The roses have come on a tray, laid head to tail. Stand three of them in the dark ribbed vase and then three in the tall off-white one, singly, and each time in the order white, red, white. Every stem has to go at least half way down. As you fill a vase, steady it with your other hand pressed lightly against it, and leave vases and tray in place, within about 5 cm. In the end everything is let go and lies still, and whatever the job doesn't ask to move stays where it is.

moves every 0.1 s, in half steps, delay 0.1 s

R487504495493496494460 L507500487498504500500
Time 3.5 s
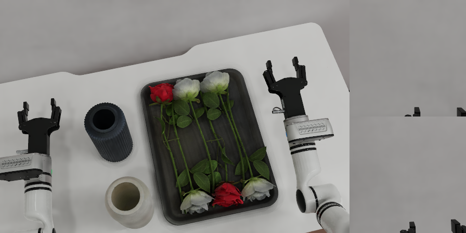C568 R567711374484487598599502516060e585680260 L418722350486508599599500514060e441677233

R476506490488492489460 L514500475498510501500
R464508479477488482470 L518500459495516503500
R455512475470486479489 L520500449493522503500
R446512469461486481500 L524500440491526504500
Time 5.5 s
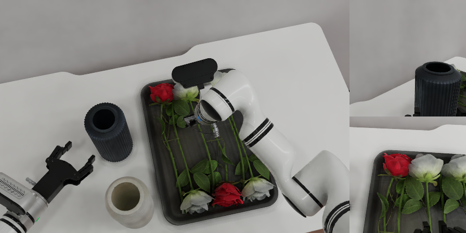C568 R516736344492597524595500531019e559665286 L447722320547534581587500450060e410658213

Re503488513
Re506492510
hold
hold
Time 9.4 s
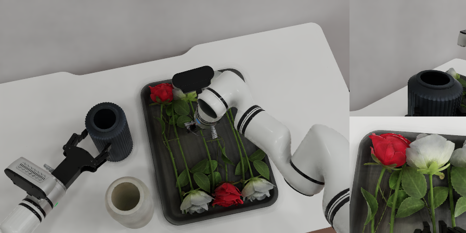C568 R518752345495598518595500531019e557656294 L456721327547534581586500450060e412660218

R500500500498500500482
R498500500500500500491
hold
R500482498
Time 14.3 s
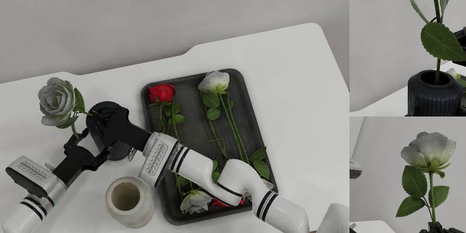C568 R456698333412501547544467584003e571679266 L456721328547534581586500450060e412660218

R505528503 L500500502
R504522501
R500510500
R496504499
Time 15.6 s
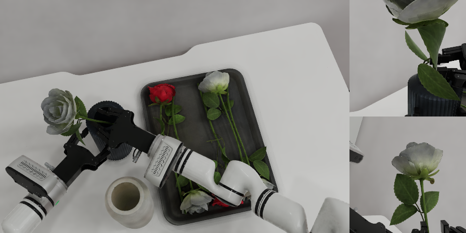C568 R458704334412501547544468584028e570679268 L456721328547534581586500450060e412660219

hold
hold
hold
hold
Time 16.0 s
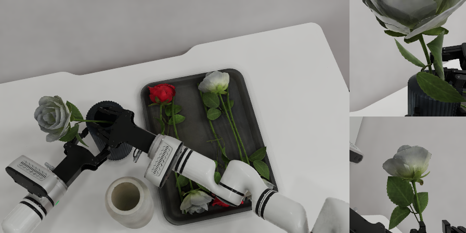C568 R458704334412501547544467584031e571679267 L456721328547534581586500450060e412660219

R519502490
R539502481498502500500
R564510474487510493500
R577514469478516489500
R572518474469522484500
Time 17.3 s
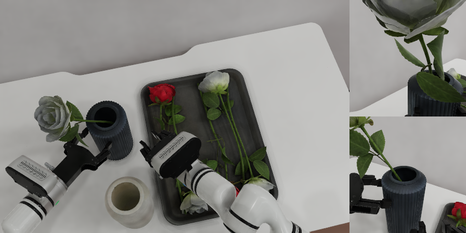C568 R486721326447561559573498568031e576682254 L456721328547534581586500450060e412660219

R528544504464524477500
R528548503464526479500
R526548502464526479500
R526550502462526479500e445454569
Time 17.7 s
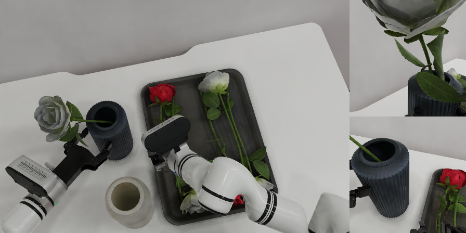C568 R492731326469582547585502553031e567677271 L456721328547534581586500450060e412660219

R524548504462526479500
R521542509469524482500
R512538503473520485500
R504528499478514489500e460448540
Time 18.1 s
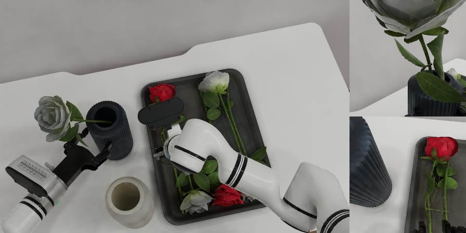C568 R498742327488595528593501537031e556668282 L456721328547534581586500450060e412660219

R500516502485510492500e469452536
R502506509495504495500
R499500504
hold
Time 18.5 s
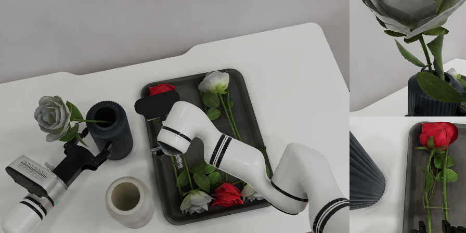C568 R498745327494598520595499531031e550661287 L456721328547534581586500450060e412660219

hold
hold
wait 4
R500506502500500500488
R500512502500500500488
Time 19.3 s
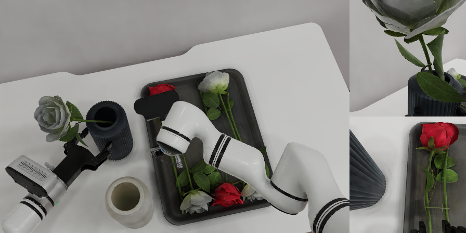C568 R498745327494598520595499531029e550660287 L456721328547534581586500450060e412660219

R501514502500500500492
R501514504e506490512
R501516504e505488515
R504508509
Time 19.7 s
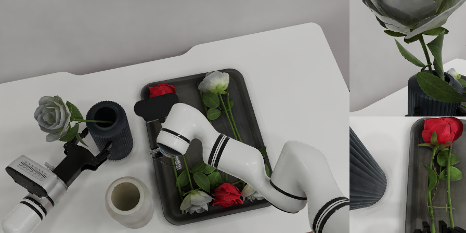C568 R497748327494598519595500531019e549660287 L456721328547534581586500450060e412660219

R503508507
R501512506
R501514504
R499514504e500490508
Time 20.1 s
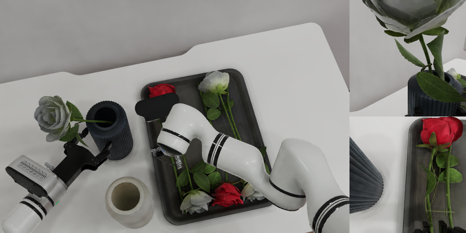C568 R498750329494598520595499531019e549659288 L456721328547534581586500450060e412660219

R499514504e498488510
R504508509
R503510507
R499512504
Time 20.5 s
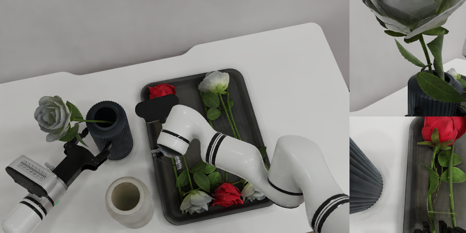C568 R498753329494598520595499531019e548657289 L456721328547534581586500450060e412660219

R498514501
R497514503
R499514504e493490504
R502512500e499490506
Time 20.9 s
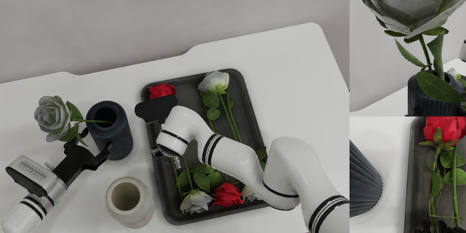C568 R497755329494598520595500531019e546657288 L456721328547534581586500450060e412660219

R504502507
R503498507
R501500504
hold
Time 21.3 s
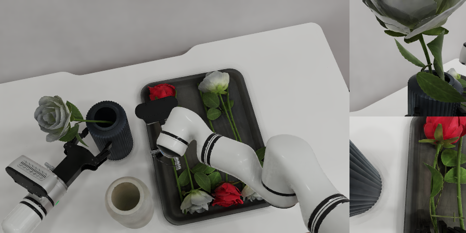C568 R497756330494598520595499531019e545655289 L456721328547534581586500450060e412660219

hold
hold
hold
R500500500500500500481
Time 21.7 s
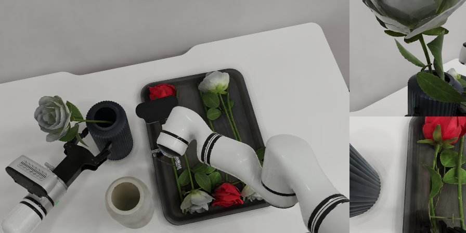C568 R498756330494598520595499531019e545655289 L456721328547534581586500450060e412660219

R500500500500500500481
R500500500500500500491
R500500498500500500495
R500500498500500500495
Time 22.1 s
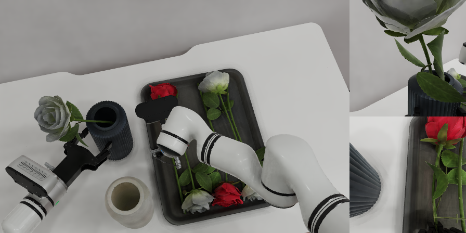C568 R497756330494598520595499531006e545655289 L456721328547534581586500450060e412660219

R502502500500500500495
hold
hold
R502482500
R501462502501498502495
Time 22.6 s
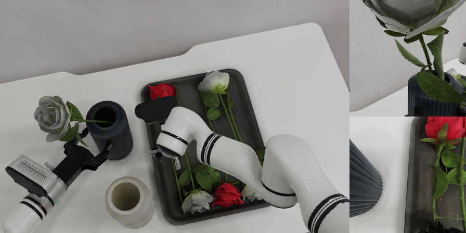C568 R497756329494598520595500531006e546655289 L456721328547534581586500450060e412660219

R496430509506492510495e567492538
R493412513509488514495
R486398517515478524495
R479392520519474531495
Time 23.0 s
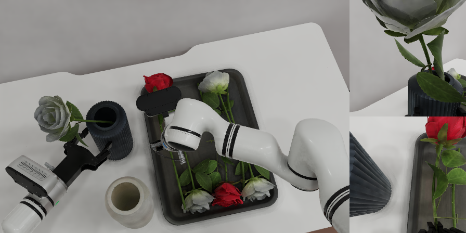C568 R495741331484596524592506538006e558654295 L456721328547534581586500450060e412660219

R478394522523474534495
R472396522524474537495
R470398524524476537495
R469400526526476537495
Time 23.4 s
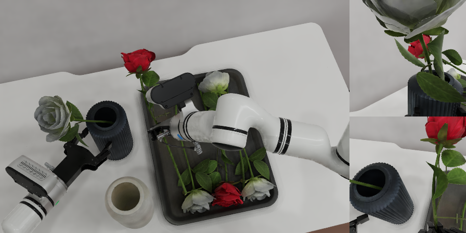C568 R489720335456584532580520556006e578653298 L456721328547534581586500450060e412660219

R466398523529478535495
R466398523529482535495
R458396521533484534495
R458396521533488533495
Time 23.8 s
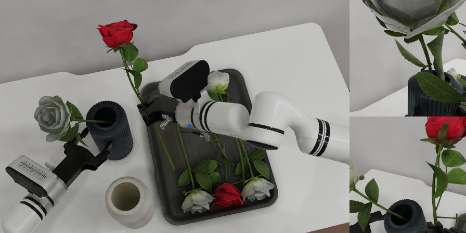C568 R482699340432562539564525573006e589654296 L456721328547534581586500450060e412660219

R451396515533492533495
R447396514536496531495
R443400507536498529495
R439400506538500530495
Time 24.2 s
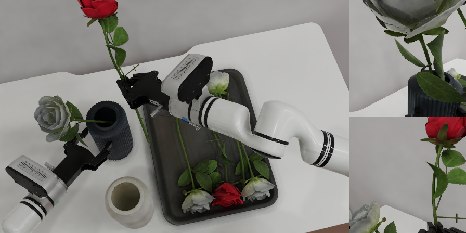C568 R472678344419534548555518581006e589660291 L456721328547534581586500450060e412660219

R443422505534502529495
R452444505529502525495
R466472504521498517495
R476486505514496511495
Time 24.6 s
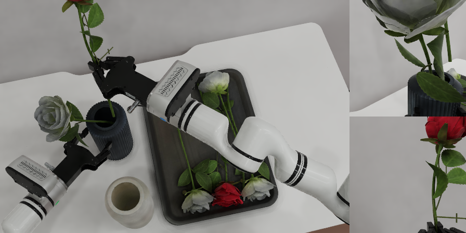C568 R461663345415506553553508584006e580670282 L456721328547534581586500450060e412660219

R492498506507500506495
hold
hold
hold
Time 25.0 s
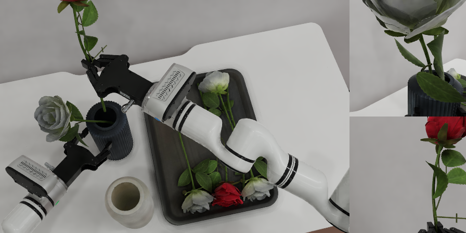C568 R459662346415500552552507585006e577672280 L456721328547534581586500450060e412660219

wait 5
R499514498
R499530496
R502554492
R501564488 L502500500
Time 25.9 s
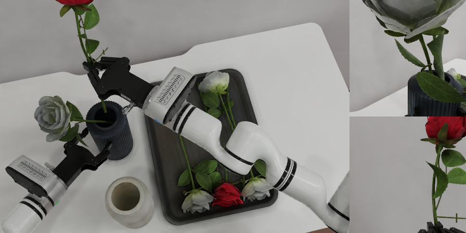C568 R459665346415500552552506585006e577674278 L456721328547534581586500450060e412660219

R499580485500500500495
R500588484
R501606480500500500495
R499612479
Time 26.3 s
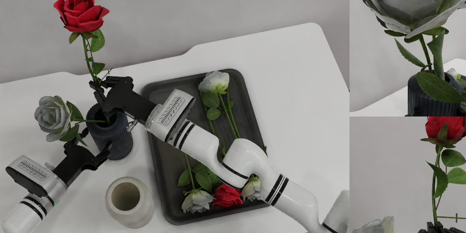C568 R459681343415498552552505585006e574678270 L456721328547534581586500450060e412660219

R500604484500500502495
R501588488
R500568490
R498552489 L500500502
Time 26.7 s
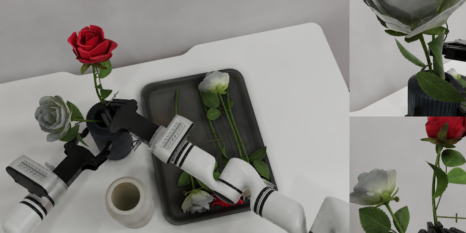C568 R460700340415497553553505585006e569678269 L456721328547534581586500450060e412660219

R497534493 L500500502
R497522493 L500500500
R497510495
R499504498
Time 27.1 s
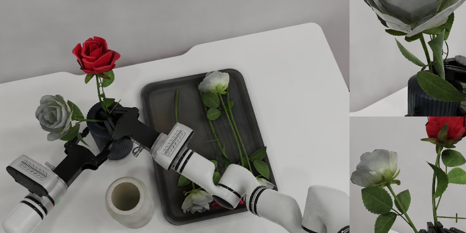C568 R460707339415497553552505585006e566676272 L456721328547534581586500450060e412660219

hold
hold
hold
R500500500500500500527
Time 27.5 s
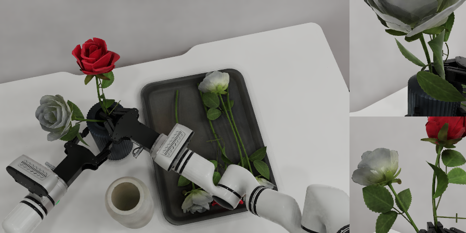C568 R460707338415497552552505585006e565676273 L456721328547534581586500450060e412660219

R500500500500500500527
R500500500500500500521
R500500500500500500505
hold
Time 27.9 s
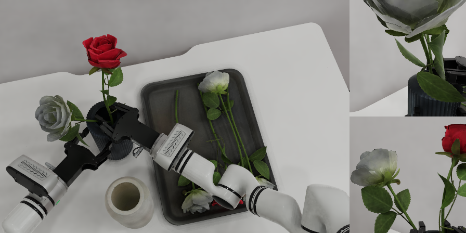C568 R460707339415497553552505585031e565676273 L456721328547534581586500450060e412660219

hold
hold
hold
hold
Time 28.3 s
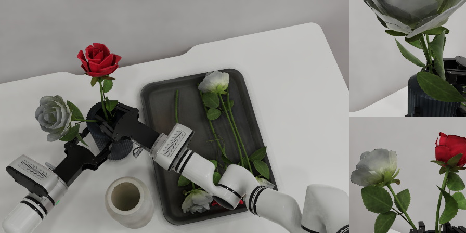C568 R460707339415497552552505585032e565676273 L456721328547534581586500450060e412660219

hold
hold
R525500491
R547498482499502498500
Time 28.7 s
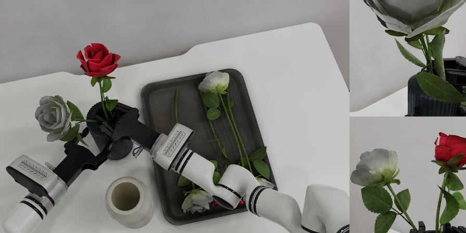C568 R460707338415497552552505585032e567676272 L456721328547534581586500450060e412660219

R582512482487508493500
R602518485480512489500
R611528499471518483500
R610534513464520479500
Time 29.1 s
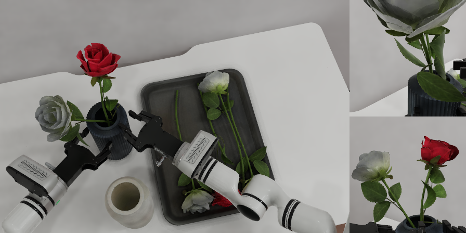C568 R476710334418508556557508582032e584679264 L456721328547534581586500450060e412660219

R605536527460522478500e532508425
R599538534460524478500
R590538538460524478500
R587538539460524478500
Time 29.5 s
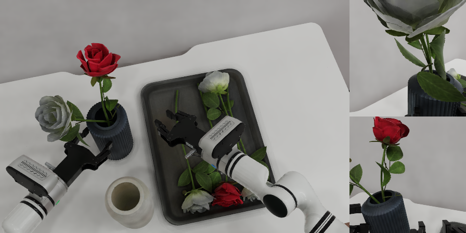C568 R496718339431538561570518569032e590681251 L456721328547534581586500450060e412660219

R586538543460522478500
R584536544462522477500
R584536546463520475500
R584538546462520477500e521462614
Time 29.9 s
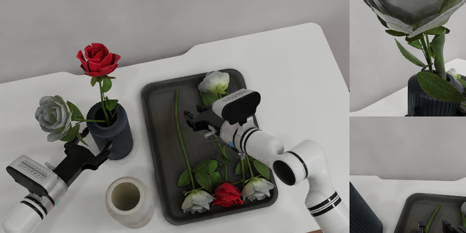C568 R514727348449566556584522550032e585680258 L456721328547534581586500450060e412660219

R583542548462522477500e523448620
R587544549463518473500
R567540540466518478500
R551536537470518481500
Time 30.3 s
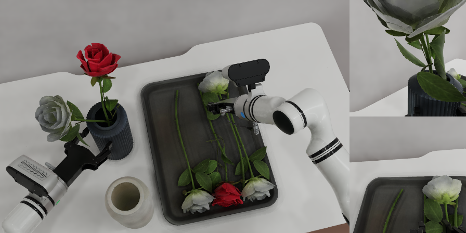C568 R531736357469586541593518531032e585671279 L456721328547534581586500450060e412660219

R526532520477512486500
R513522513484508490500
R503512505493504496500
R499502504
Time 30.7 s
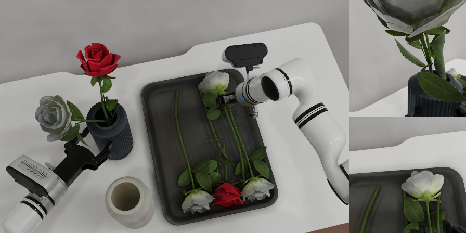C568 R536742361481594530597513522032e578663290 L456721328547534581586500450060e412660219

hold
hold
hold
R500506502500502502486
R497512503501502502486
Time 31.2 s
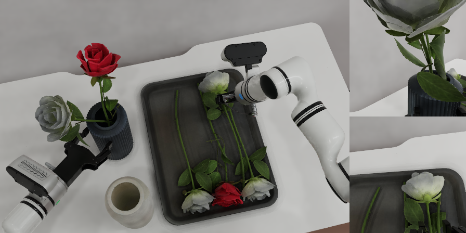C568 R536742362481594530597513522030e578663291 L456721328547534581586500450060e412660219

R495514503501500502491
R495514505
R497514505
R493508504502500500500
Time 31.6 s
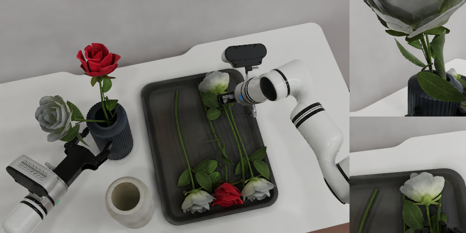C568 R536745363481593531597513521019e577663291 L456721328547534581586500450060e412660219

R493508503
R495512503
R497514503
R493512504
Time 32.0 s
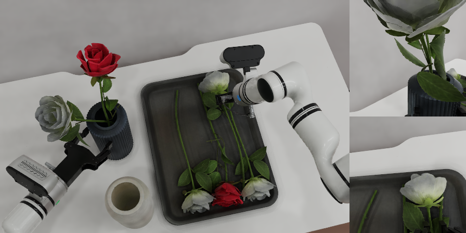C568 R535747364481593532597513521019e575663291 L456721328547534581586500450060e412660219

R491512504501500502500
R493510503
R495510503
R495514503
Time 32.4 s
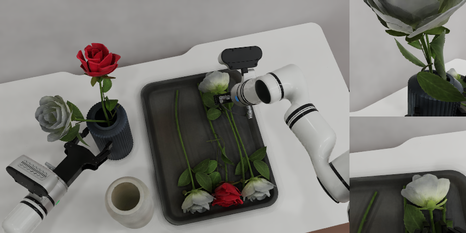C568 R534749365480592532597513522019e574663291 L456721328547534581586500450060e412660219

R491512504
R493512503
R495512505
R493510503
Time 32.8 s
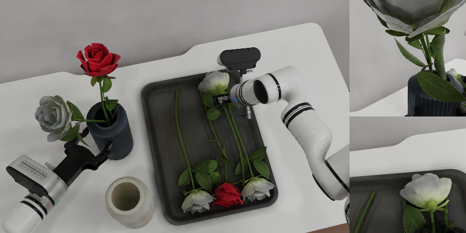C568 R534752366480593532597513522019e572662292 L456721328547534581586500450060e412660219

R494504501
R496500501
R496498501
R496498501
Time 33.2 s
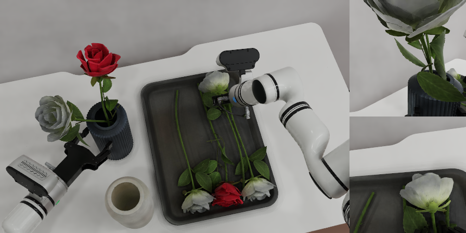C568 R534753366480593532597513521019e570661293 L456721328547534581586500450060e412660219

hold
hold
hold
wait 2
R500500500500500500482
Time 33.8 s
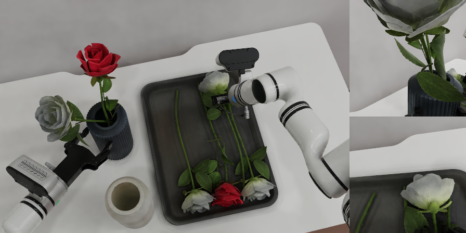C568 R533753366480592532597514521019e570661293 L456721328547534581586500450060e412660219

R500500500500500500482
R500500500500500500491
hold
hold
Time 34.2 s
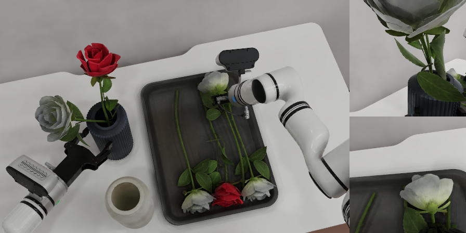C568 R533753366480592532597514521005e571661293 L456721328547534581586500450060e412660219

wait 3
R498480500
R498462500
R492432500506498499497
R486414497510496502497
R464394494515490506497
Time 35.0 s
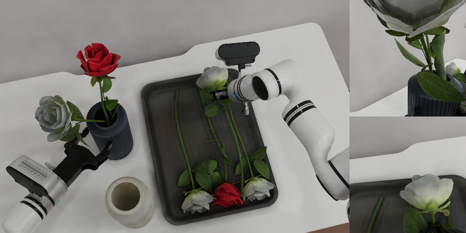C568 R531743365479592534597514522004e574662292 L456721328547534581586500450060e412660219

R455386491519490507497
R439386488523488507497
R435390487525488508497
R429396485526488510497
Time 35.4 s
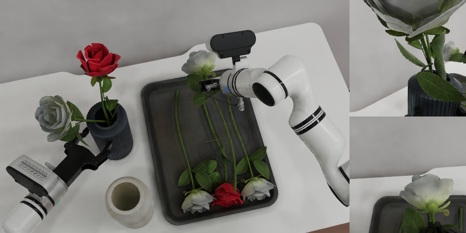C568 R520719364471585545594516531004e578664290 L456721328547534581586500450060e412660219

R424398484528486511497e504498501
R422402482528486511497e501496504
R422400484530484511497
R420400483532486512497
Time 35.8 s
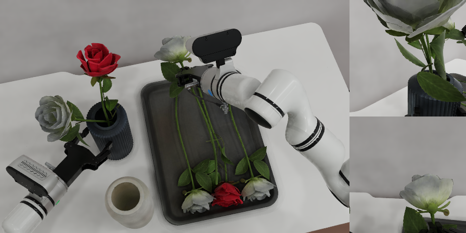C568 R504698361460571557589516542004e577664290 L456721328547534581586500450060e412660219

R416400482532486514497
R410402481532484514497
R414402482532484514497e480484516
R412404479530484513497e479480520
